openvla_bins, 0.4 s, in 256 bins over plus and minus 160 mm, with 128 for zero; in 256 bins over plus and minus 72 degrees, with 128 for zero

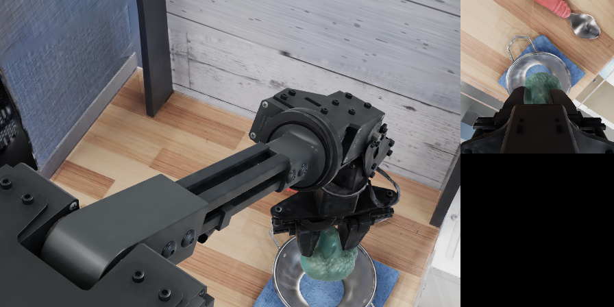R 83 72 608, 1 58 81, 99 -13 8, 26. Camera 626, 0 -59 -81

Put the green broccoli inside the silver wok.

131 140 142 127 127 127 0
